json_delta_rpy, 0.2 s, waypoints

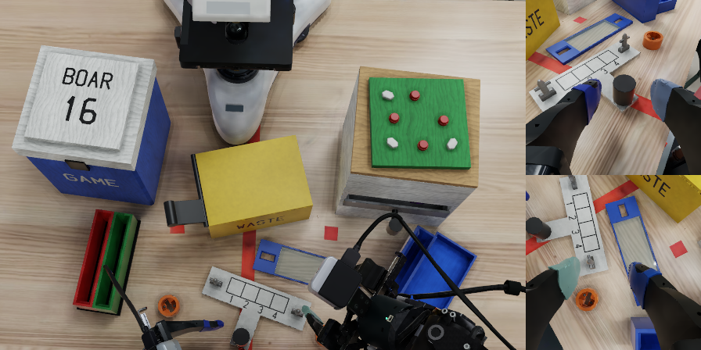R 185 -90 90, 34 57 -75, 86 -51 0, 42. L 128 23 46, 46 -85 -25, -88 -47 0, 42. Camera 58 -25 903, 33 1 -94, 4 -100 0

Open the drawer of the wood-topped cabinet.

{"right": {"position": {"x": 18.0, "y": -22.9, "z": 5.8}, "rotation": {"roll": 0.6, "pitch": -0.5, "yaw": -9.5}}, "left": {"position": {"x": 0.4, "y": 0.2, "z": 0.0}, "rotation": {"roll": 0.0, "pitch": -0.1, "yaw": 0.0}}}
